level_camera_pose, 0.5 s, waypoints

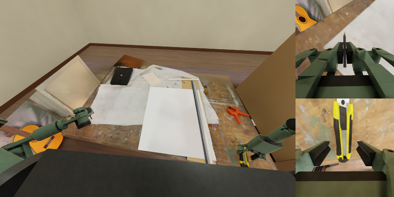R 603 747 142, -7 98 -16, 91 -1 -42, 62. L -521 722 450, -39 82 42, 74 1 67, 6. Base. Head 5 50. Camera 778, -2 76 65, 100 3 0
R651687286493598484591499458062 L370680363461582542574501567006 B500500500 E500500

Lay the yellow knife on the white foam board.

R651690286493599485591500459064 L370680363461582542574501567001 E500499
